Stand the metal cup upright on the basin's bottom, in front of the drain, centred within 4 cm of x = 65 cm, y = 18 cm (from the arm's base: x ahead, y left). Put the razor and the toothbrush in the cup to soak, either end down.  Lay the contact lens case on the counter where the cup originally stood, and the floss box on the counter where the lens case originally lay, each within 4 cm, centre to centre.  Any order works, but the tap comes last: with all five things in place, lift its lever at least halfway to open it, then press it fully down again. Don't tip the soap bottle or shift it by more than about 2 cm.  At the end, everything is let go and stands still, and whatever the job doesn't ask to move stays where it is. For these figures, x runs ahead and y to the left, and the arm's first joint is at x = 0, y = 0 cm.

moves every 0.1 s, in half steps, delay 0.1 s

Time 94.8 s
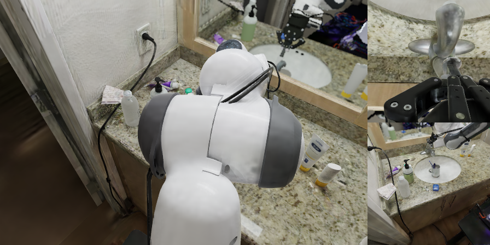C550 R561675434536582544423500563000e512574305

R491428488
R482408479497500501530
R476398469498500499530
R474410463498498499540
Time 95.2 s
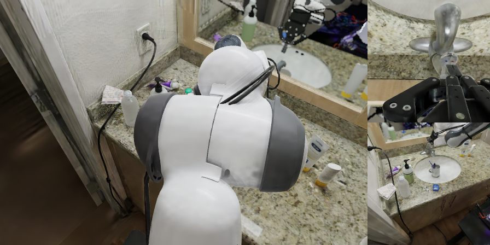C550 R559669432536583543423500564008e511571302

R475424462498498499540
R486446472498498499539
R495460484498498499531
R503470495499498497522
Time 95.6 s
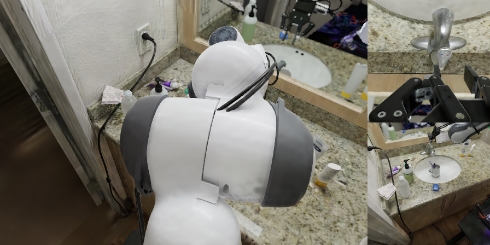C550 R554662427535583543423499564047e509566295

R506472501499498497513
R509472505
R508468507
R508470507
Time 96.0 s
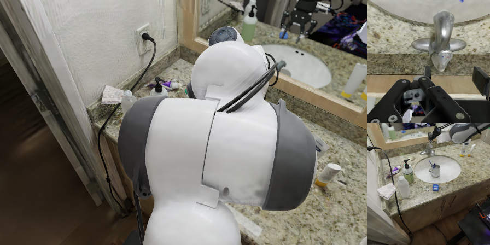C550 R554662426535583543423499564060e509565294

R508476507
R507486508
R507496508
R505504507
